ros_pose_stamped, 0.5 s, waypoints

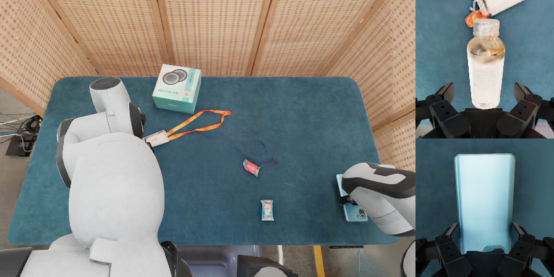R 308 -524 50, 0 -1 -100, 12 -99 1, 72. L 358 254 101, -31 0 -95, 3 -100 -1, 85. Camera 166 -19 859, 37 3 -93, 10 -99 1
right_pose: {position: {x: 0.3076, y: -0.5243, z: 0.0502}, orientation: {x: 0.998, y: 0.058, z: 0.000, w: 0.003}}
right_gripper: {position: 0.0717}
left_pose: {position: {x: 0.3585, y: 0.2537, z: 0.1008}, orientation: {x: -0.987, y: -0.018, z: 0.159, w: 0.003}}
left_gripper: {position: 0.0847}

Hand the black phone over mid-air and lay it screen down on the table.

right_pose: {position: {x: 0.3076, y: -0.5243, z: 0.0362}, orientation: {x: 0.998, y: 0.060, z: 0.000, w: 0.002}}
right_gripper: {position: 0.0574}
left_pose: {position: {x: 0.3525, y: 0.2531, z: 0.0788}, orientation: {x: -0.987, y: -0.021, z: 0.156, w: 0.001}}
left_gripper: {position: 0.0850}
